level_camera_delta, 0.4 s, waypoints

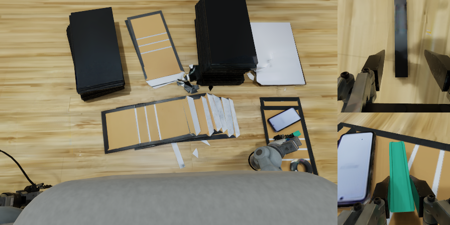R 629 895 147, 74 57 36, 43 1 -90, 26. L -466 872 -99, 37 93 6, 17 0 -99, 51. Camera 946, 3 95 30, 100 -3 0

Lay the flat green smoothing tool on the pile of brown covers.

R508520502500500500474 L497534500500499500501
